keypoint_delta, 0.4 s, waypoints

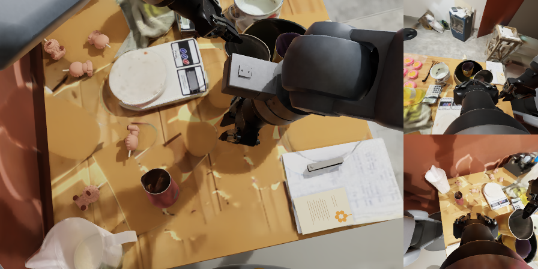R -48 671 239, -45 89 9, 12 -4 99, 22. L -15 618 390, 53 85 0, 23 -15 -96, 5. Camera 856, -12 94 33, 99 13 0

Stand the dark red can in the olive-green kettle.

R426536427499500513521503517 L548504500489508528485505516
